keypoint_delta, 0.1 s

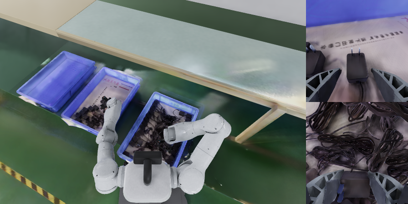R 126 1225 385, -4 100 -1, -6 0 100, 45. L -439 1229 791, -57 65 49, 65 -1 76, 54. Camera 1251, 1 84 55, 100 -1 0

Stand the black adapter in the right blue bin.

R501501502501500489499500509 L500499502476499473523498527
